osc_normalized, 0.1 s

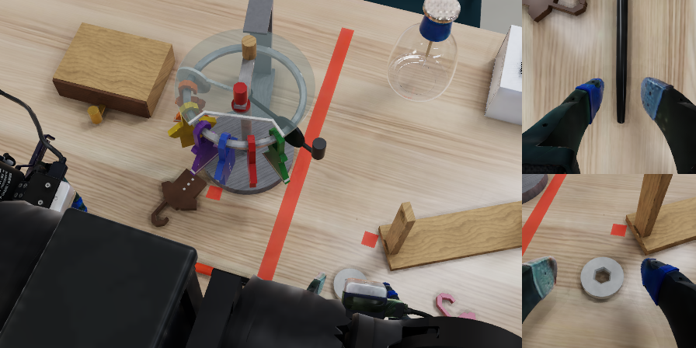R 212 -109 41, 90 14 -41, 15 -99 0, 67. L 177 242 40, 12 -57 -81, -99 -1 -14, 32. Camera -49 -77 800, 43 14 -89, 31 -95 0

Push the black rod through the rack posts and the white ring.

[0.006, -0.004, -0.025, -0.003, 0.001, -0.002, -0.45, 0.008, 0.017, -0.021, -0.006, -0.002, -0.001, 0.30]
